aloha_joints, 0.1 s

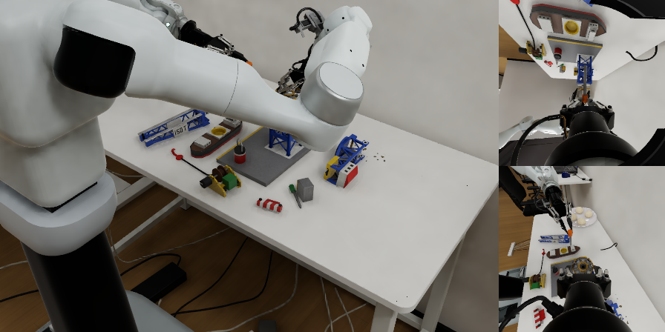R joints 0 49 -33 68 23 -29 -61, 615 -121 185, 18 58 -79, 96 -29 0, 69. L joints -20 -57 91 -61 92 24 -48, 597 3 228, 16 -95 -26, 99 17 0, 17. Camera -436 -816 919, 62 49 -61, 62 -79 0
[-0.350, -1.003, 1.585, -1.059, 1.614, 0.420, -0.841, 0.19, -0.001, 0.859, -0.578, 1.190, 0.393, -0.503, -1.064, 0.76]

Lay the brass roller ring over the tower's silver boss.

[-0.350, -1.003, 1.585, -1.059, 1.614, 0.420, -0.841, 0.00, -0.006, 0.862, -0.577, 1.188, 0.393, -0.495, -1.057, 0.31]
